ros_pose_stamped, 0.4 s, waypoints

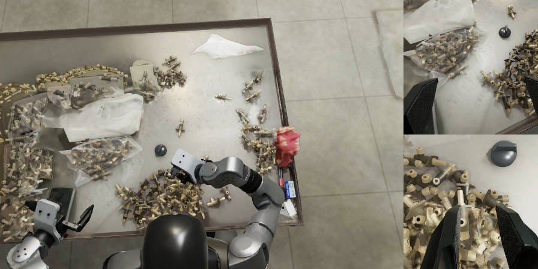R 253 18 69, 28 61 -74, 86 -50 -9, 31. L 161 272 206, 73 -33 -60, -39 -92 3, 82. Camera 61 -49 985, 31 -1 -95, -7 -100 -1
right_pose: {position: {x: 0.2532, y: 0.0176, z: 0.0688}, orientation: {x: -0.815, y: -0.453, z: -0.289, w: 0.215}}
right_gripper: {position: 0.0308}
left_pose: {position: {x: 0.1614, y: 0.2717, z: 0.2055}, orientation: {x: 0.879, y: -0.170, z: 0.434, w: 0.101}}
left_gripper: {position: 0.0822}

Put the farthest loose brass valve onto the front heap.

right_pose: {position: {x: 0.3455, y: 0.0105, z: 0.0668}, orientation: {x: -0.918, y: -0.193, z: -0.335, w: 0.092}}
right_gripper: {position: 0.0356}
left_pose: {position: {x: 0.1614, y: 0.2719, z: 0.2056}, orientation: {x: 0.879, y: -0.170, z: 0.434, w: 0.101}}
